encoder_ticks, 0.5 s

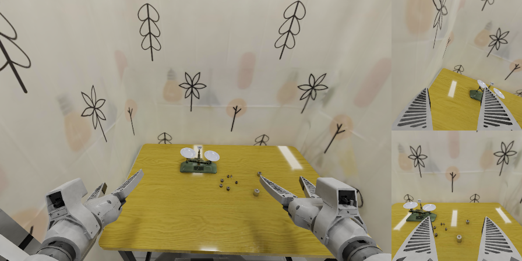R joints -142 4 8 -166 5 -24 7, 222 -251 237, 94 2 -34, 1 -100 -3, 118. L joints 140 -17 -9 -168 -18 31 -10, 222 257 240, 94 0 -34, 12 -94 33, 119. Base. Camera -116 25 643, 84 0 -54, 0 -100 0
430,2099,2136,156,2110,1772,2127,118,3643,1849,1947,141,1845,2398,1929,119,0,0,2048

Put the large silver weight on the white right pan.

430,2099,2136,156,2110,1772,2127,118,3643,1849,1947,141,1845,2398,1929,119,22,12,2049
